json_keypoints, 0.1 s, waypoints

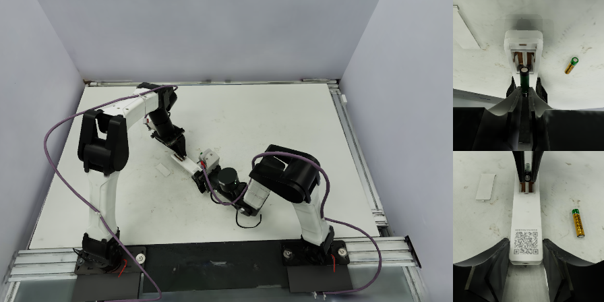R 282 51 26, 68 69 -23, 71 -70 0, 36. L 342 111 63, -21 -20 -96, 71 -70 -1, 9. Camera -185 -26 867, 55 -2 -83, -4 -100 1
{"right": {"points": [200.3, -31.9, 53.5, 262.2, 71.1, 26.3, 302.2, 31.8, 26.4]}, "left": {"points": [367.2, 135.7, 178.1, 352.5, 100.9, 63.2, 331.7, 121.4, 63.4]}}

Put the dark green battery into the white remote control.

{"right": {"points": [198.2, -32.6, 41.5, 273.4, 56.6, 11.8, 287.5, 42.5, 11.9]}, "left": {"points": [368.2, 135.2, 167.3, 350.9, 103.4, 52.4, 336.7, 117.4, 52.4]}}
